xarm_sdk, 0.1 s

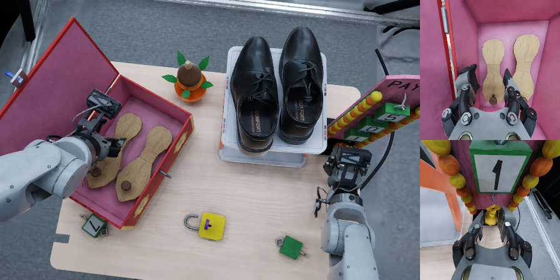R 464 -324 62, 94 -7 -35, -6 -100 5, 29. L 417 268 116, 50 -10 -86, -36 -93 -10, 53. Camera 230 0 943, 24 3 -97, 12 -99 0
right.set_servo_cartesian([463.9, -324.1, 62.0, 172.5, -69.5, 3.6])
right.set_gripper_position(207)
left.set_servo_cartesian([417.4, 268.5, 115.7, -173.4, -30.2, -24.8])
left.set_gripper_position(375)

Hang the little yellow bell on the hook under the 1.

right.set_servo_cartesian([478.3, -326.5, 61.3, 172.6, -69.6, 3.6])
right.set_gripper_position(117)
left.set_gripper_position(377)
